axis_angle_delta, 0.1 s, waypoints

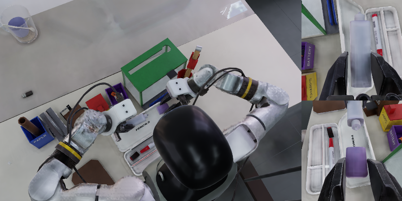R 210 -74 132, 6 77 -63, 100 -7 1, 25. L 218 42 133, -3 -62 -79, -100 3 1, 25. Camera -51 124 968, 34 -19 -92, -49 -87 0

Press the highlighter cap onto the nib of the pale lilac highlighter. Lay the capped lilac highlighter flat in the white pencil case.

right position: 0.2 0.7 0.1; rotation: 0.59 -0.06 -0.80 0.3; gripper: 0.0
left position: 0.0 -0.7 0.1; rotation: 0.71 -0.25 -0.66 0.8; gripper: 0.0
